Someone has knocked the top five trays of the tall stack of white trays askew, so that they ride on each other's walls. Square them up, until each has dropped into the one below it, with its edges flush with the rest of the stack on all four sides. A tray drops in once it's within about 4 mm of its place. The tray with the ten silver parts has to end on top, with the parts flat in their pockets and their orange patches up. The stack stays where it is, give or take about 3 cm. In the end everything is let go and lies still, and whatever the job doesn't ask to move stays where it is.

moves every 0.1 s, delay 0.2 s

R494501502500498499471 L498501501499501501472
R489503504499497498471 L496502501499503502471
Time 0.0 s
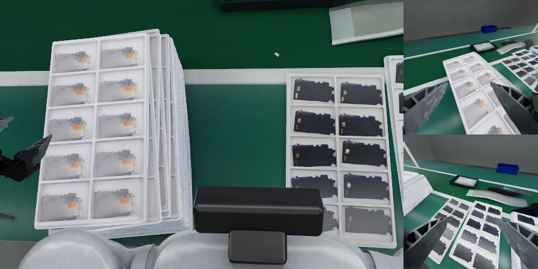C568 R604675316474558577595501532082e590647196 L407676326535559573590500456083e405634205

R485503505499496498484 L495502501499504502484
R484504505498495498500 L495502502498504502500
R486504504498496499500 L496502502498503502500
R487504504499496499500 L496502502499503502500
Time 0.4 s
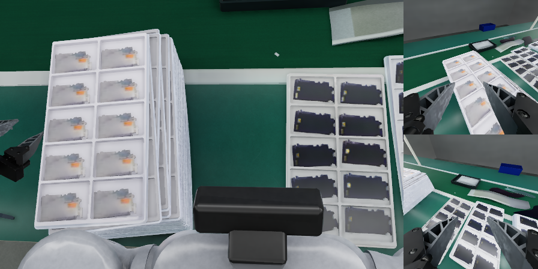C568 R600676317472560575594499535054e591647196 L406676326537561570588502452055e403633207

R486504504499496498500 L496502502499503502500
R485504504499496498500 L495503502498503502500
R484504504498496498500 L496503502498504502500
R485505504498496498500 L496502502498504502500
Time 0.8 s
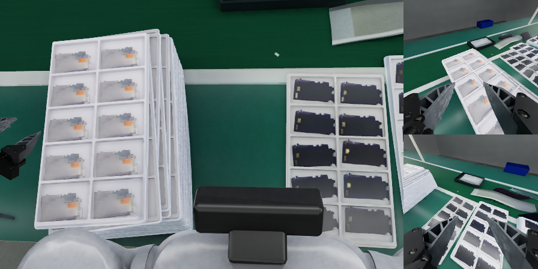C568 R595678319470561573592498540054e593646198 L404677327538563568586503449055e401632209

R485504505499495498500 L495502502499504502500
R485504504499495498500 L495503502499504502500
R485504504499496498500 L495503502498503502500
R485505504498496498500 L496503502498503502500
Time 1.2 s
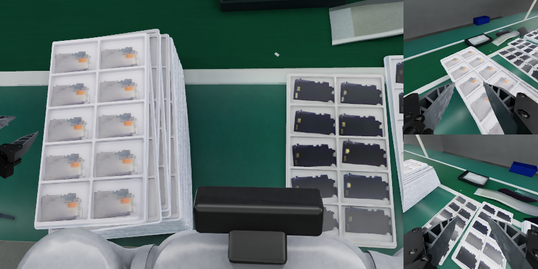C568 R589679321467564570589496545054e596645200 L402678328540566564582505444055e398630212

R485505504498495498500 L496503502499503502500
R485504504499495498500 L496503502499504502500
R485504503499496498500 L496503501498504502500
R485505503498496498500 L496503502498503502500
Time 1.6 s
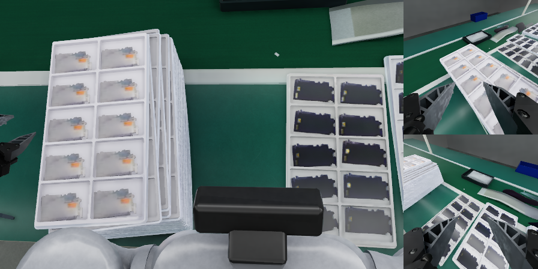C568 R584681323465566567586495550054e599645203 L401679328541568561580506440055e396629215

R485505504498495498500 L496503502499503502500
R484504504499495498500 L496503502499504502500
R485504504499496498500 L496503502498504502500
R485504504499496498500 L496503502498504502500
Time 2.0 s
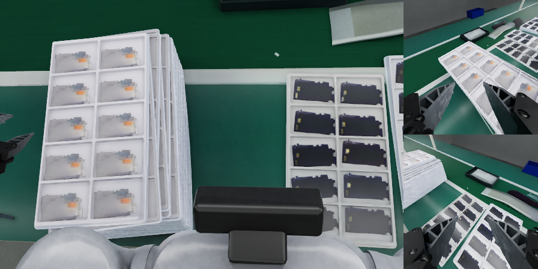C568 R578683325463568563583493555054e603644207 L399681329542570557576507436055e393629218

R485504504499495498500 L496503502499503502500
R485504503499495498500 L496504502499503503500
R485504503499496498500 L497504502498504503500
R484504503499496498500 L497503502498504502500
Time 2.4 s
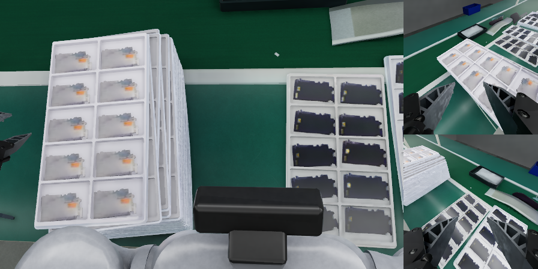C568 R573684327462570560580492560054e606643211 L398682330543573554573508432055e391628221

R484504503498495498500 L497503502498504502500
R484504504498495498500e511491517 L496504502498503502500
R485504504499495498500 L497504503499503502500
R485505502499495498500 L497504502499504502500
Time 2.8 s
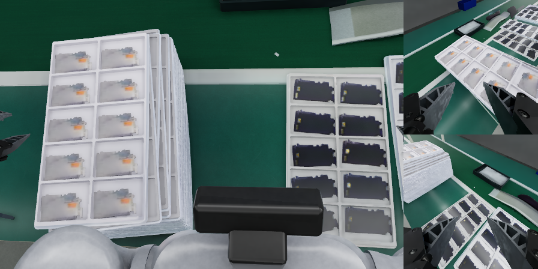C568 R568686328461572557576491564054e610642216 L396683330543576549568508428055e390627225

R485505502499496498500 L497504502498504502500
R484505502498496498500 L496504502498503502500
R484504503499495499500 L497504502499504502500
R484504503499495498500 L497504502499504502500
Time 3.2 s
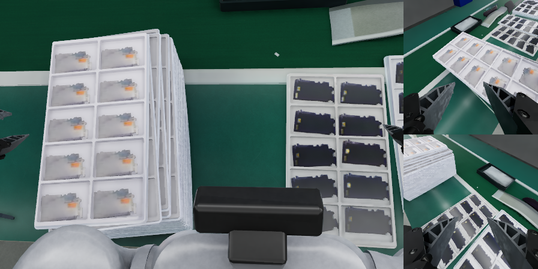C568 R562688330460575553573490568054e614640222 L395685331543578546564509424055e388627228

R485504503499495498500 L497504502498503502500
R485504503499495498500 L497504502498503502500
R486504503499496498500 L497503502499504502500
R486505503498496498500e506490522 L497504502499504502500
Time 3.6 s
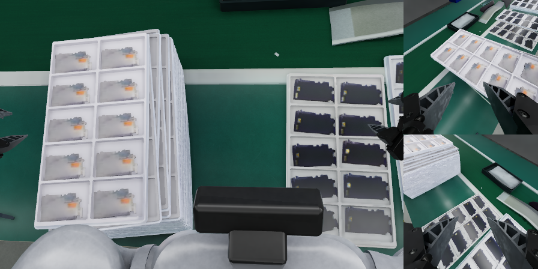C568 R557690331459576550568489573054e617638229 L394687332543580542560509421055e387627231

R485505503498496498500e506490523 L497504502498503502500
R485506502499495498500 L498504502498503502500
R486505502499495498500 L498504502499504502500
R486506502498496498500 L498505501499504502500
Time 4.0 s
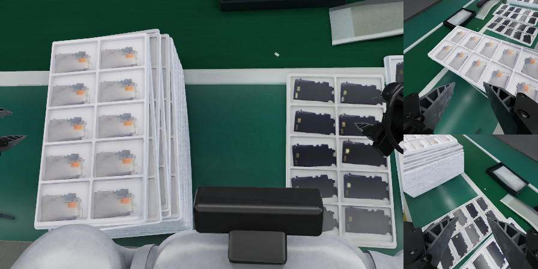C568 R551691333458578546564489576054e620636238 L393688332542582538556509418055e386627234

R486506502498496498500 L497505502498503502500
R485505502499495498500 L497504502498504502500
R486505502499495498500 L498504502499504501500
R486505502498496498500 L498504502499503501500
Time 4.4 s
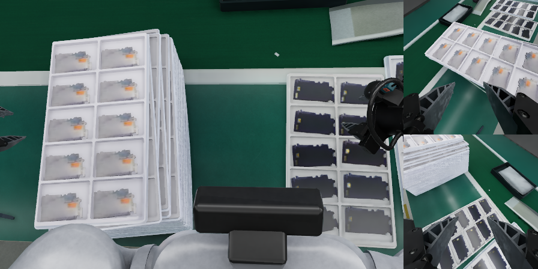C568 R546693335457580542559489580054e621634246 L392690333542584534551509415055e385627237

R486505502498496498500 L498505501498503502500
R486505502499495497500 L498505502498504502500
R486506502499496497500 L498505502498504502500
R485506502498496498500 L498505502498504502500
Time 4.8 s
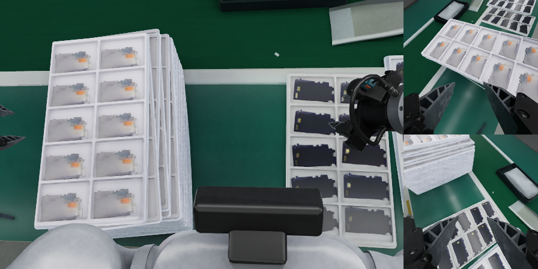C568 R540695336457582538554489583054e622632255 L391692334542586531546509412055e384627240

R486506501498495498500 L498505502499504502500e498495508
R486506502499495498500 L498504502499503502500e498494508
R486506502499496498500 L498505501498503502500
R486506501498496498500 L498505501498504502500
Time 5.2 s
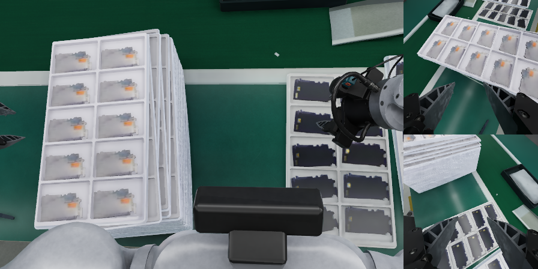C568 R535697337457584535549489587054e621630265 L390693334540587527541509409055e383626243

R486505501498496498500 L498505501498504502500
R486505502499496498500 L498505502499503502500
R486505502499496497500 L499505502499503502500
R486505501499495497500 L499505502498504502500
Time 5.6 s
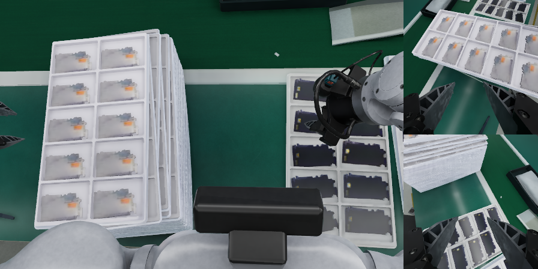C568 R529699338458585531544490589054e619629273 L389695335539589523536508407055e382626246

R485505502499495498500 L499505502498504502500
R485505502499496498500 L499505502499504502500
R486504502499496498500e488489522 L499505501499503502500
R486504501498496498500e487487521 L499505502498503502500
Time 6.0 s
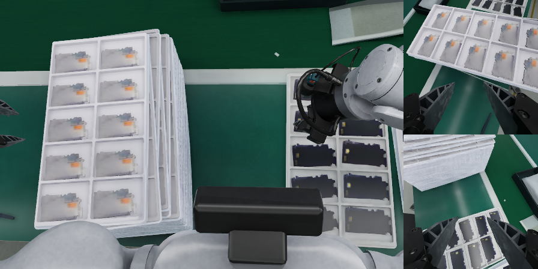C568 R524701339459587527538490592054e615628282 L388697335537591519531507405055e382627249

R486503504500496498500 L499505502498504502500
R485504503500495498500 L499505502499504502500
R485505501499495498500 L499505501499503502500
R485505501498496498500 L499505501498503501500
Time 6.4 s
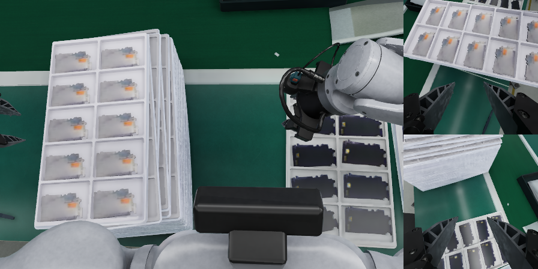C568 R519703341460589523533490594054e611624290 L388699336535592515526506404055e381627252

R485505501498496498500e482488519 L499505502498504501500
R485505501499495498500e481486519 L499505502499504502500
R487503503500495497500 L499505502499504502500
R486504501499496498500 L500505501498504502500
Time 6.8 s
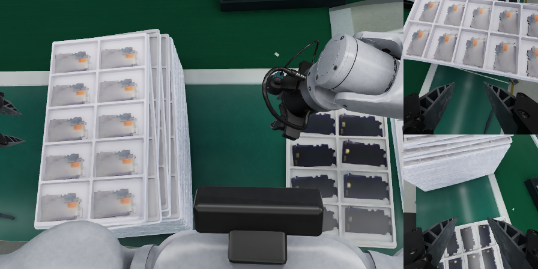C568 R513705341461590519528492596054e605622298 L387701336534593512521505402055e381628255

R485504500499496498500 L500505501498503502500
R485505500499496498500e480490515 L500505502499503502500
R485505500499496498500e479488515 L499505502499504502500
R486504502499495497500 L500505501498504502500
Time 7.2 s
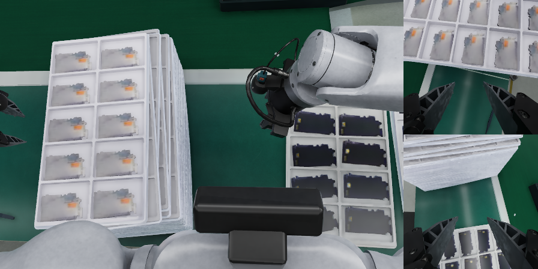C568 R507707342462591515522493597054e599620304 L387703337531595508516503401055e381629257

R485504502499495498500 L500505501498504502500
R485504502499496498500 L500506502499504502500
R486504500499496498500 L500506502499503502500
R486504500499496498500e479492510 L500505501
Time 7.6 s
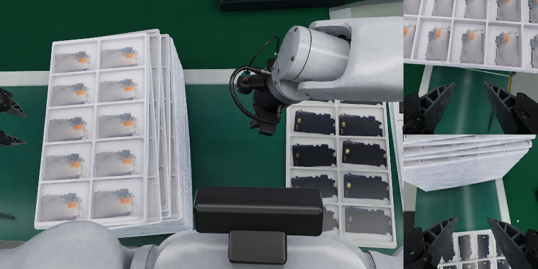C568 R502708343464593512516494598054e591617310 L387705337528596505510502401055e381630259

R485504500499496498500e477491510 L500505501
R485503501499495497500 L500506500499501500500
R485504500499495498500 L500507500
R485504501500496498500 L500507501
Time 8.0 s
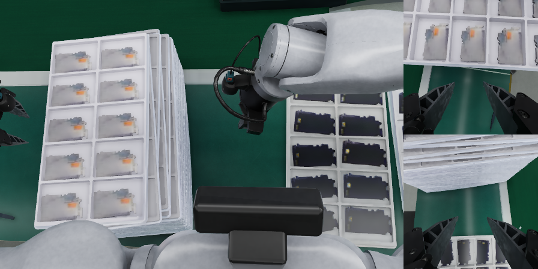C568 R496710343466594508511496599054e584615314 L387707338527596504508501400055e381630261

R485505499499496498500 L500506501
R485504499498496498500 L500506501499501501500
R486504500499496498500e477494506 L500506500
R485504500500496498500e477494505 L502506500
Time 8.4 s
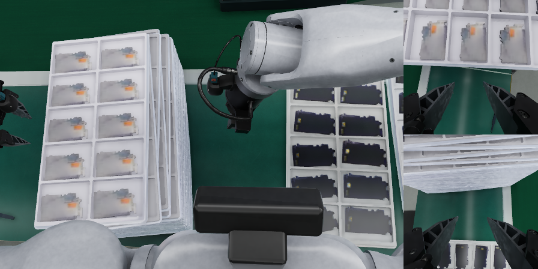C568 R491712344468595505505497600054e576614317 L387709338527596503508501400055e381631262

R486503500500496498500 L501506500
R485503499499497498500 L501506500
R485504499499497499500 L501506500
R485504498499497499500 L501506500
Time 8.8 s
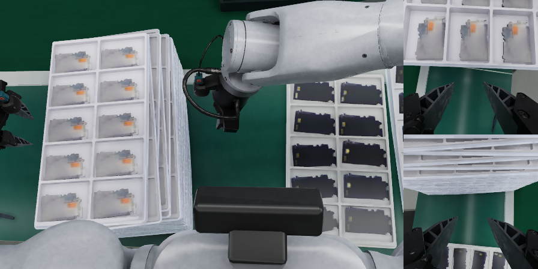C568 R485713344471596502500498600054e568613320 L387711339526596502507500400055e381631263

R487503499499497499500 L501506500
R487503499499497499500 L501505500
R489503499e483497501 L501504500
R490502498500498499500e484496501 L500504500
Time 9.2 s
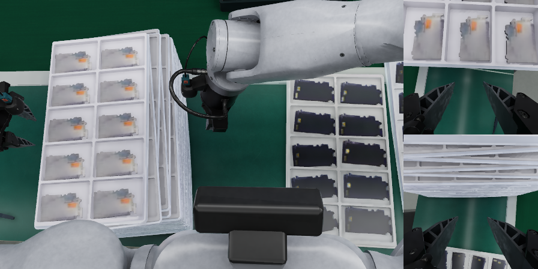C568 R480714345472596499496499600054e562614322 L387713339526596502507500400055e381631263

R493501500 L500504500
R493501500 L501504500
R493502499 L501503500
R493502499 L501503500
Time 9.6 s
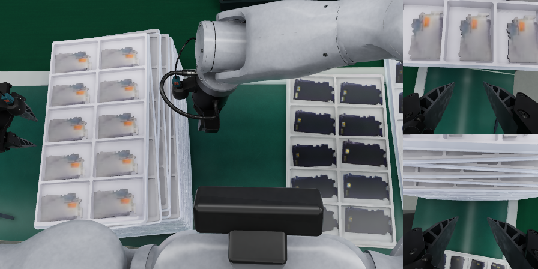C568 R476715344473596499494500600054e557614322 L387714339526596502507500400055e381631264

R494501499 L501503500
R494501499 L501503500
R494501498 L500503500
R495501498 L500503500
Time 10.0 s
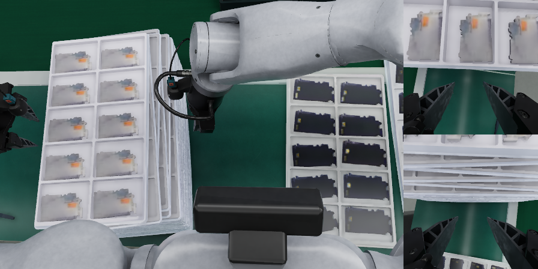C568 R474716345473596499494500600054e555614322 L388715339526596502507500400055e381632264

R496501499e492496499 L500502499
R496501499e492496499 L501502499
R497500501 L501502500
R496500500 L501503499
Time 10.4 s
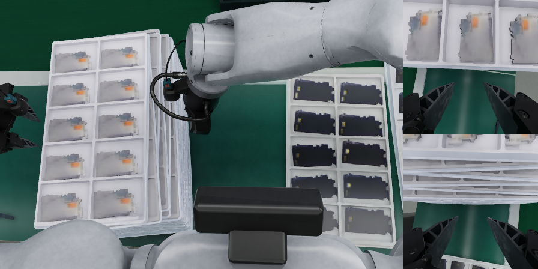C568 R472716344473596498494500600054e553614323 L388715339526596502507500400055e381632264

R496500500 L501503499
R496501500 L501502499
R496501499 L501502500
R496501498 L501502500
